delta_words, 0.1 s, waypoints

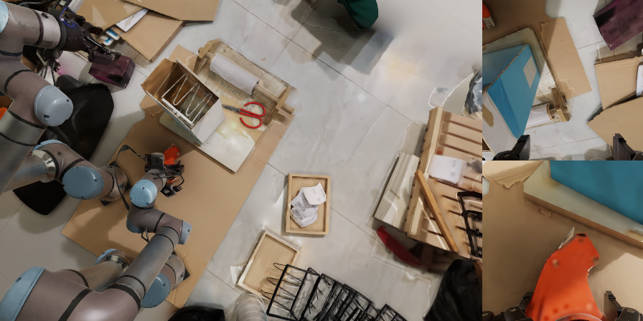R -294 1164 89, 5 92 40, 99 0 -12, 76. L -376 777 404, 40 87 28, -59 0 81, 88. Camera 1204, 0 100 8, 100 0 0

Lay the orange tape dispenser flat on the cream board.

R right 38 up 67 near 16 tipaway 0 close 40
